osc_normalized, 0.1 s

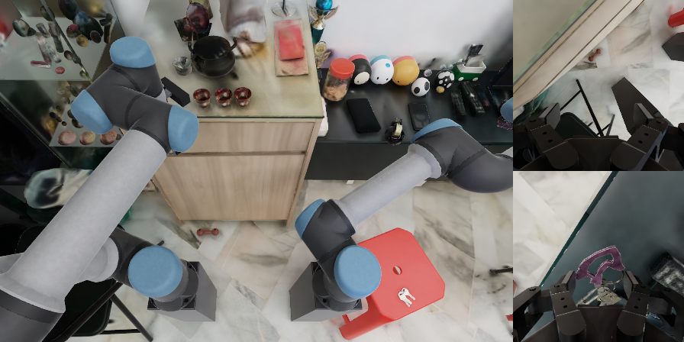R 613 -1019 215, 20 -28 -94, 81 58 0, 56. L 324 253 442, -3 1 -100, -67 -74 1, 85. Camera -152 18 1104, 51 -2 -86, 0 -100 2

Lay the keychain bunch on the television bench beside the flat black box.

[0.000, 0.000, 0.000, 0.000, 0.000, 0.000, 0.62, 0.000, 0.000, 0.000, 0.000, 0.000, 0.000, -1.00]
